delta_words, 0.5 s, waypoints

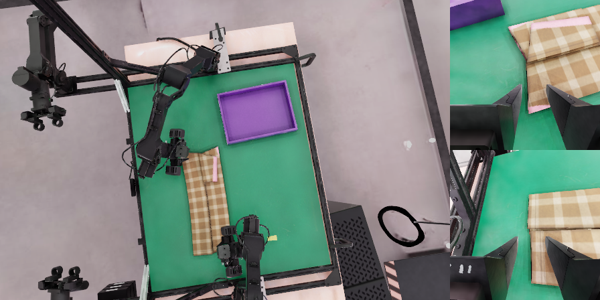R -35 1174 -254, -64 74 -23, -13 19 97, 36. L -171 1175 127, 53 85 -2, -9 3 -100, 33. Camera 1214, -1 99 12, 100 1 0

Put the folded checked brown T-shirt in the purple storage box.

R left 2 down 20 tipaway 0 open 1 L right 2 down 20 ccw 1 close 1
